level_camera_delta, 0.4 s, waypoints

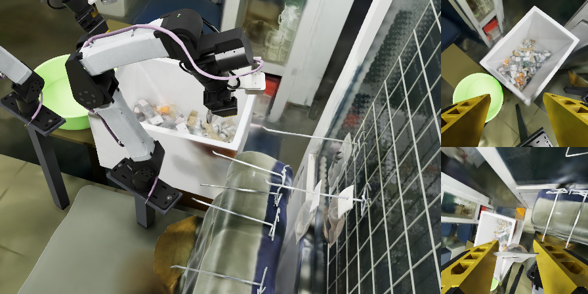R 103 636 691, 49 81 33, 5 35 -93, 52. L -275 739 1068, 53 82 21, 45 -7 -89, 79. Camera 1300, 9 76 64, 99 -12 0

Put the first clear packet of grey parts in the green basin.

R436582638508495560494 L554530458506533486499
